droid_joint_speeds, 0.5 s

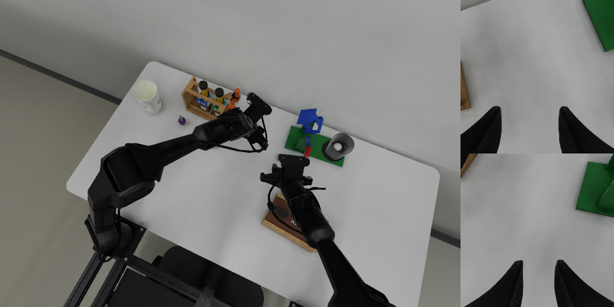R joints 34 103 -57 -15 8 28, 376 -63 118, 57 35 -75, 37 -92 -14, 23. L joints -33 118 -98 16 49 -21, 452 67 143, 44 -6 -89, -30 -95 -8, 40. Camera 109 -19 869, 31 14 -94, 42 -91 0

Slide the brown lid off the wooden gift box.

[0.00, -0.33, 0.20, 0.09, 0.52, 0.12, 0.76, -0.11, -0.08, 0.16, -0.18, -0.06, 0.43, 0.60]
